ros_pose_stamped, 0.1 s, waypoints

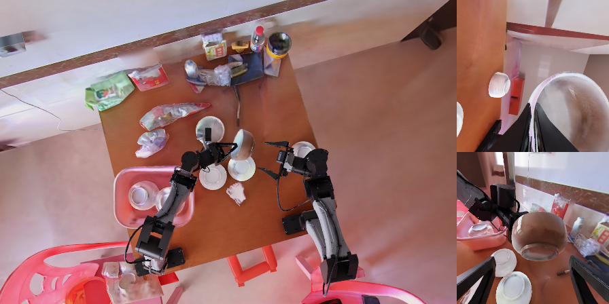R 290 -189 263, 52 83 -18, 85 -52 6, 87. L 359 -98 182, 16 -98 -12, 17 -9 98, 7. Camera 255 -58 1461, 7 -1 -100, -27 -96 -1
right_pose: {position: {x: 0.2898, y: -0.1894, z: 0.2632}, orientation: {x: -0.661, y: -0.395, z: -0.567, w: 0.293}}
right_gripper: {position: 0.0869}
left_pose: {position: {x: 0.3585, y: -0.0980, z: 0.1820}, orientation: {x: 0.738, y: 0.116, z: 0.001, w: 0.664}}
left_gripper: {position: 0.0068}

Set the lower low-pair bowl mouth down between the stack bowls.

right_pose: {position: {x: 0.2882, y: -0.1603, z: 0.2642}, orientation: {x: -0.646, y: -0.358, z: -0.577, w: 0.347}}
right_gripper: {position: 0.0864}
left_pose: {position: {x: 0.3458, y: -0.0714, z: 0.2020}, orientation: {x: 0.700, y: 0.157, z: -0.056, w: 0.695}}
left_gripper: {position: 0.0000}
